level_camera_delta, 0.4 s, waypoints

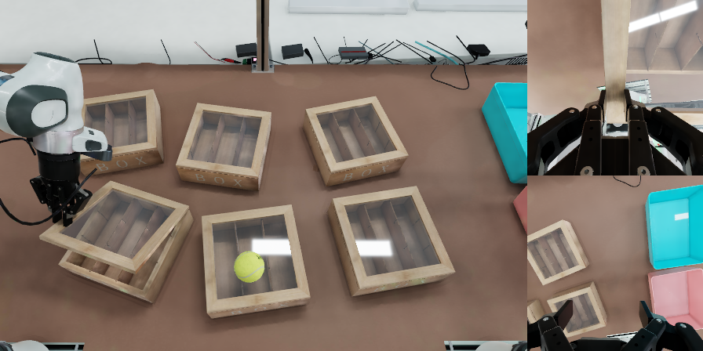R 542 409 560, -1 100 -4, 98 0 -18, 88. L -448 708 308, -20 81 -55, 95 2 -32, 24. Camera 881, 0 86 51, 100 0 0

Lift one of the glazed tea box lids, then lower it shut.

L517480532466500510476
